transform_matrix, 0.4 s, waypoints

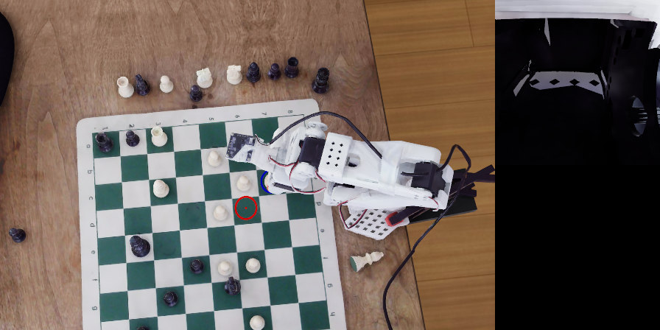R 109 -47 47, 21 -13 -97, 42 91 -2, 16. Camera 197 206 1074, -5 -26 -96, -98 19 0
matrix: -0.881 0.422 0.213 0.109 0.404 0.906 -0.126 -0.047 -0.246 -0.025 -0.969 0.047; gripper: 0.016

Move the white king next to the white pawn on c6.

matrix: -0.877 0.422 0.228 0.109 0.402 0.906 -0.134 -0.048 -0.263 -0.025 -0.964 0.041; gripper: 0.014
